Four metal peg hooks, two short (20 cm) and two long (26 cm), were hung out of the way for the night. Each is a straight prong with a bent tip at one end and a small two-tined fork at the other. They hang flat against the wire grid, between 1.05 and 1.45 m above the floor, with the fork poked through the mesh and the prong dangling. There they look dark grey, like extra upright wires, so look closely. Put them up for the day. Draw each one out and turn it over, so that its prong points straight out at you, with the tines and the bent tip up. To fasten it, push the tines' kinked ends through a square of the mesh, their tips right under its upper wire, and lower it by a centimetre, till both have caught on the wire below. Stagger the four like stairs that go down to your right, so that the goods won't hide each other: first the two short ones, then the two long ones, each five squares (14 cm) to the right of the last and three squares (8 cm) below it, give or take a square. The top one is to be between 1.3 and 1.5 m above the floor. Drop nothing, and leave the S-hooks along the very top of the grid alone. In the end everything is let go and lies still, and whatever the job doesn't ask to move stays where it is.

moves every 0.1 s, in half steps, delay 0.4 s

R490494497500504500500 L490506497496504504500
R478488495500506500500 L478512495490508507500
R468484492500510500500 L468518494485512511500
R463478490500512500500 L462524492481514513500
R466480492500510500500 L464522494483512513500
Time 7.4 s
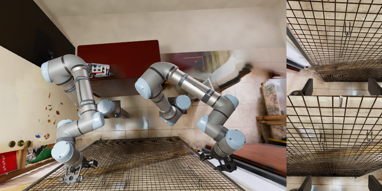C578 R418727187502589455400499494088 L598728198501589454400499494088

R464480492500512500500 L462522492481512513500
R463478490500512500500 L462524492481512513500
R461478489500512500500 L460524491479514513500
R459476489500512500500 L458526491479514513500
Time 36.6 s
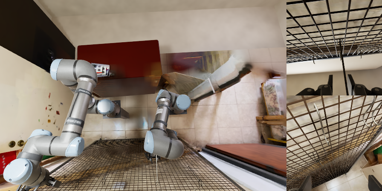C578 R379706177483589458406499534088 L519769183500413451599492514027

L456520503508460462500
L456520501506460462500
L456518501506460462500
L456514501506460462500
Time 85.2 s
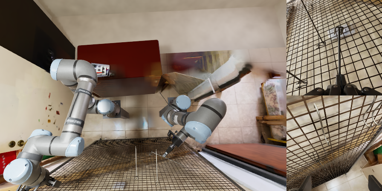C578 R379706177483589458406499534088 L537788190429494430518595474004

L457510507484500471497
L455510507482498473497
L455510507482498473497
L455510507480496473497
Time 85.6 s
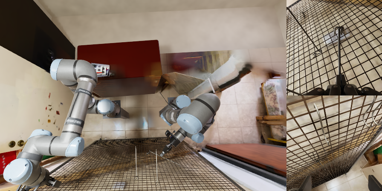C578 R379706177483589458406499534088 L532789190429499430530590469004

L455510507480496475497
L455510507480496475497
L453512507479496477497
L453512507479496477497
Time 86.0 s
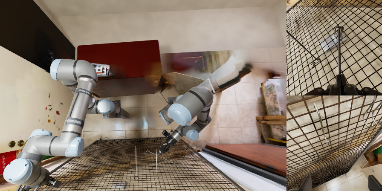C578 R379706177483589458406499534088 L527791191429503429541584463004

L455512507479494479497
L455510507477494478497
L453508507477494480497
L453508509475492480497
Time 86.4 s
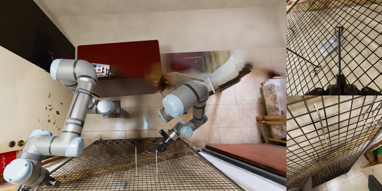C578 R379706177483589458406499534088 L522792192431505428550576457004

L455506509475492480497
L453508509475492482497
L453508509475492482497
L453508509475492482497
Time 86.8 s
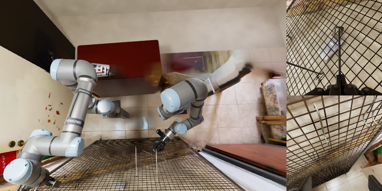C578 R379706177483589458406499534088 L516794193433504426557567452004

L455508507475492484497
L455510509475492484497
L455510509475490486497
L453510511475490486497
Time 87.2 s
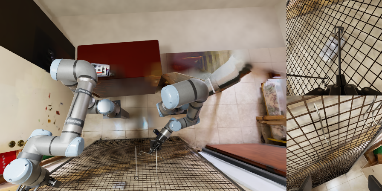C578 R379706177483589458406499534088 L511794194436501423564556448004

L457510511477490488497
L455510511477490488497
L455510511477490488497
L453510509475490488497
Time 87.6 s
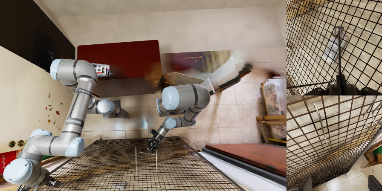C578 R379706177483589458406499534088 L506795195439497421569546445004

L453508507475488490497
L451508507473488490497
L451508507472486492497
L453508509472486492497
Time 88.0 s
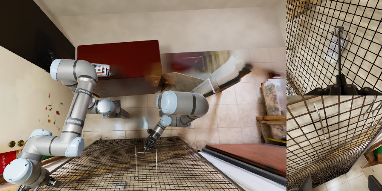C578 R379706177483589458406499534088 L501797196442492419574538444004

L453510509472486492497
L453510509472486494497
L451510509472484494497
L453510507474484494497
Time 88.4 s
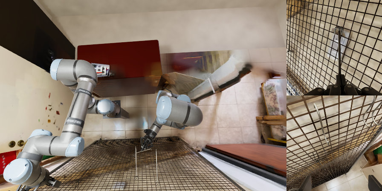C578 R379706177483589458406499534088 L495797197446486417578528444004

L453508507474484494497
L451508507472482496497
L451508507472482496497
L451508507472482496497
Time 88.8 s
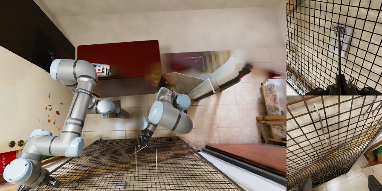C578 R379706177483589458406499534088 L490798198451477416582520446004

L451508507472482498497
L449508507474480498497
L449508507474480498497
L449508507474478498497
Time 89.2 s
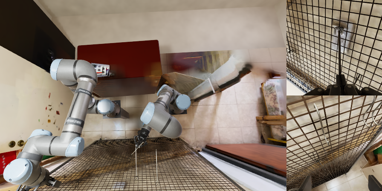C578 R379706177483589458406499534088 L484799199456469416586512451004

L450506505474478498497
L450504505474478500497
L450504505476478500497
L450502503476476500497
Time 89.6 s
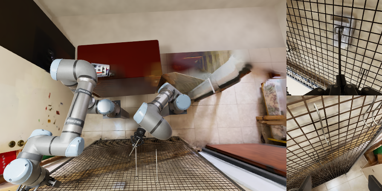C578 R379706177483589458406499534088 L479800200463460416590506457004

L450500503476476500497
L450500503478476501497
L450498501478476501497
L454498501480478501497
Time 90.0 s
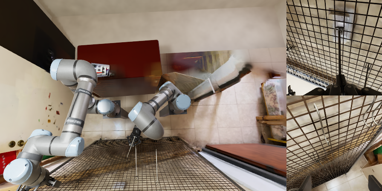C578 R379706177483589458406499534088 L473800200470451418594502465004

L454496499482476503497
L454492499482476503497
L454490497484474503497
L454488497484476503497
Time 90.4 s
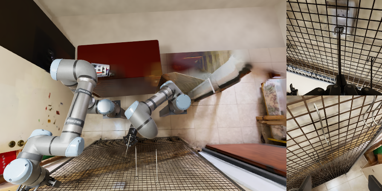C578 R379706177483589458406499534088 L468799201479443421597499475004

L443466486486466507497
L431442476487458511497
L442426462491464509497
L457414455495474508497
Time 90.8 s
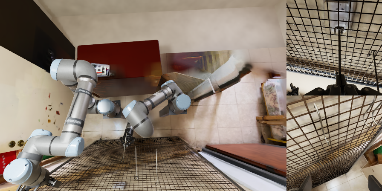C578 R379706177483589458406499534088 L463799200486437423599499483004

L475424450498484504497
L485434449498492502497
L493456459
L496472472
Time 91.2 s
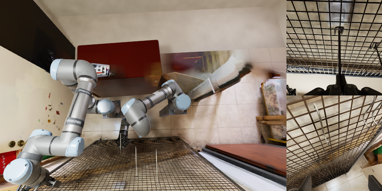C578 R379706177483589458406499534088 L456793198500432426600501499004

L497484484
L497492492
L496494496
L496496498
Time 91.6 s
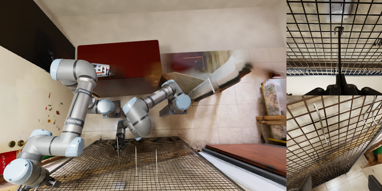C578 R379706177483589458406499534088 L454785192505432427600502504004

L496498500
hold
hold
hold
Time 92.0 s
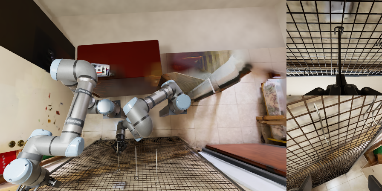C578 R379706177483589458406499534088 L454784191505432427600502505004

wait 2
L499498490
L499494478500500502497
L500492476
L500492474
L502490476
L501490478
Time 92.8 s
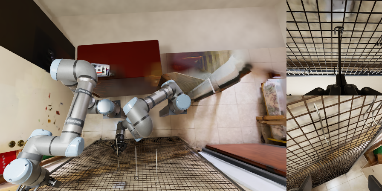C578 R379706177483589458406499534088 L453783190505431427600503504004

L501490478
L501488478
L501488478
L501490478
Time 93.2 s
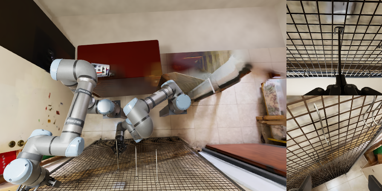C578 R379706177483589458406499534088 L453783188505432427600503504004

L501494478
L501502482
L503508488
L502518496492500501497
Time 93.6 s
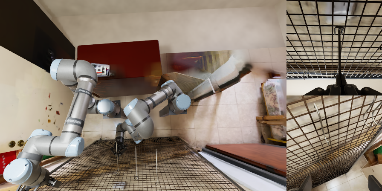C578 R379706177483589458406499534088 L453782185506432427600503504004

L502528504486500501497
L501532508480500501497
L501532508476500500497
L502532506474500498497
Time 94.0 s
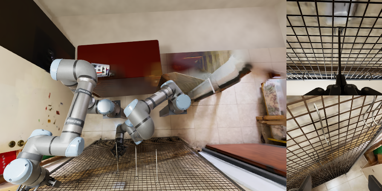C578 R379706177483589458406499534088 L453781183506431428600504504004

L502530504474500498497
L502528502476500498497
L502526500478500499497
L502524500480500499497
